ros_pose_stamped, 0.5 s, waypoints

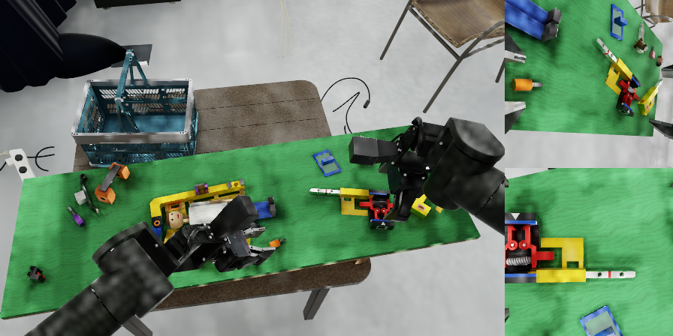R 494 -305 206, 4 17 -99, 97 -24 0, 106. L 449 -35 183, 21 -74 -64, -96 -27 -1, 40. Camera 143 37 937, 54 -9 -84, -17 -99 0
right_pose: {position: {x: 0.4944, y: -0.3050, z: 0.2056}, orientation: {x: -0.785, y: -0.613, z: -0.069, w: 0.053}}
right_gripper: {position: 0.1063}
left_pose: {position: {x: 0.4487, y: -0.0355, z: 0.1834}, orientation: {x: 0.721, y: -0.550, z: 0.338, w: 0.253}}
left_gripper: {position: 0.0395}

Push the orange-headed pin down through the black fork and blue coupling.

right_pose: {position: {x: 0.4944, y: -0.3050, z: 0.2056}, orientation: {x: -0.785, y: -0.613, z: -0.069, w: 0.052}}
right_gripper: {position: 0.1062}
left_pose: {position: {x: 0.4499, y: -0.0525, z: 0.1657}, orientation: {x: 0.721, y: -0.550, z: 0.336, w: 0.256}}
left_gripper: {position: 0.0000}
